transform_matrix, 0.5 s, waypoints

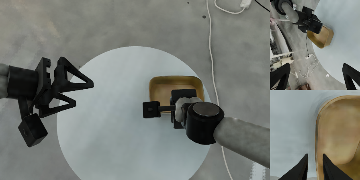R 475 -132 58, 16 1 -99, 99 2 16, 23. L 461 110 272, 5 -76 -64, -24 62 -75, 79. Base. Camera 298 -15 709, 36 2 -93, -1 -100 -3
right matrix: -0.025 0.988 0.155 0.475 1.000 0.024 0.006 -0.132 0.002 0.155 -0.988 0.058; gripper: 0.023
left matrix: -0.969 -0.242 0.055 0.461 -0.197 0.616 -0.763 0.110 0.151 -0.750 -0.644 0.272; gripper: 0.079
base: 0.000 0.000 0.000

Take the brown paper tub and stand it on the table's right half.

right matrix: -0.026 0.983 0.181 0.475 1.000 0.026 0.002 -0.133 -0.003 0.181 -0.983 0.122; gripper: 0.024
left matrix: -0.968 -0.246 0.050 0.461 -0.196 0.618 -0.761 0.110 0.157 -0.747 -0.646 0.273; gripper: 0.080
